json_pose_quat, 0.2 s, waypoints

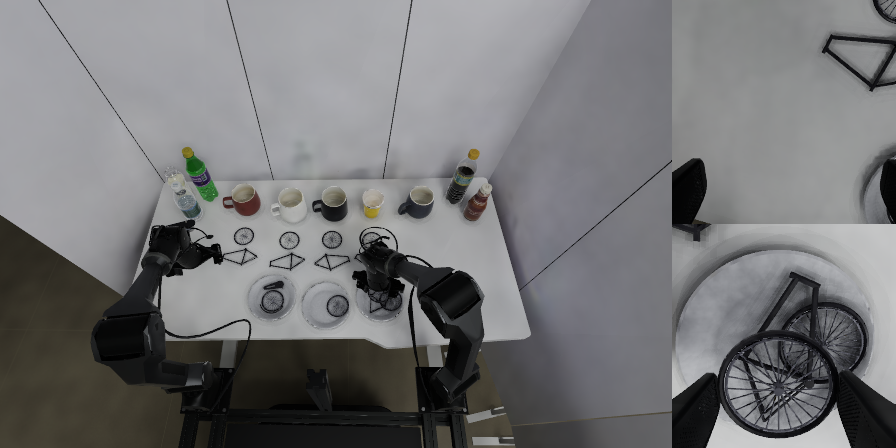R 250 -155 57, -4 -12 -99, -33 -94 13, 67. L 293 348 145, 15 5 -99, 31 -95 0, 99. Camera -122 -43 1077, 51 1 -86, 1 -100 -1
{"right": {"position": [0.250, -0.155, 0.057], "rotation": [0.062, 0.984, -0.169, -0.011], "gripper": 0.067}, "left": {"position": [0.293, 0.348, 0.145], "rotation": [0.013, -0.984, -0.157, -0.080], "gripper": 0.099}}

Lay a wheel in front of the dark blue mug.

{"right": {"position": [0.268, -0.168, 0.057], "rotation": [0.056, 0.984, -0.168, -0.008], "gripper": 0.061}, "left": {"position": [0.294, 0.348, 0.145]}}
